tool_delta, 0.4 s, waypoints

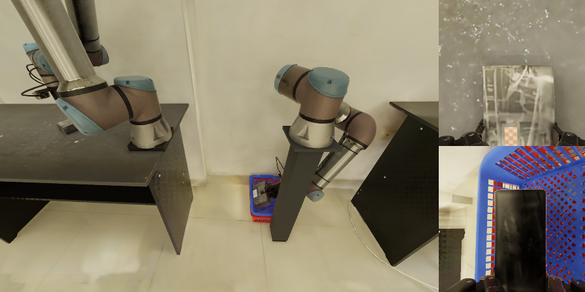R 279 1001 775, -77 63 8, 63 78 -6, 46. L -669 370 727, 0 100 0, -84 0 55, 72. Camera 1115, -2 59 81, 100 3 0

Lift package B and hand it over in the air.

R500503502500500500540 L501499474500500500460
